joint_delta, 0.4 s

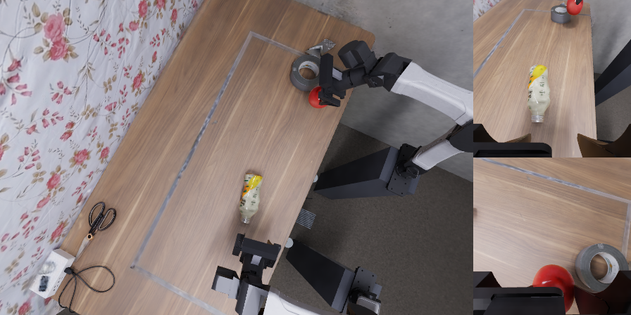R joints -15 101 87 -45 -17 -30, 409 -326 145, 55 17 -82, 33 -94 3, 64. L joints 9 121 109 -78 50 88, 418 215 135, 13 -75 -64, -98 -18 2, 74. Camera 519 143 987, 8 -16 -98, -91 -43 0

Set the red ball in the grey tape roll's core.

R434572615453490524496
